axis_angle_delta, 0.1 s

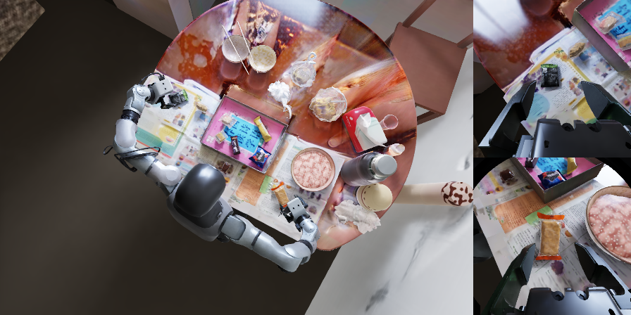R 185 -265 66, 32 63 -71, 89 -45 1, 63. L 266 360 125, 46 -29 -84, -57 -82 -3, 72. Camera 87 -80 1320, 10 7 -99, 56 -83 0

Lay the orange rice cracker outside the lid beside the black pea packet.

right position: -1.0 -0.5 -0.7; rotation: -0.23 0.82 -0.53 1.4; gripper: 6.3
left position: 0.0 0.0 0.0; gripper: 7.2
